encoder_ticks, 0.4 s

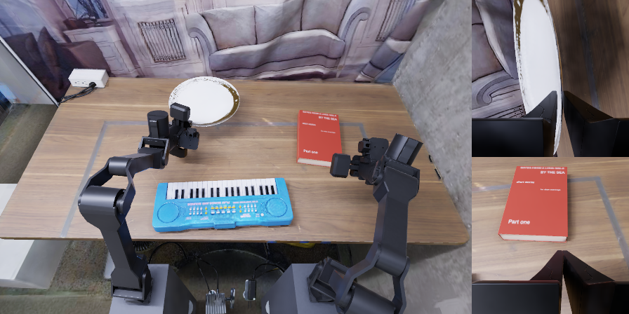R joints -29 66 53 -33 -17 -16, 309 -364 178, 72 -6 -69, -10 -99 -2, 0. L joints -6 108 57 28 16 96, 511 146 114, 85 -38 -37, -34 14 -93, 3. Camera -114 10 822, 56 -3 -83, -1 -100 3
1714,2803,2654,1668,1850,1865,0,1978,3275,2702,2362,2233,3145,3

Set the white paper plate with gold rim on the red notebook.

1714,2803,2654,1668,1850,1865,1,1924,3311,2756,2340,2232,3147,0
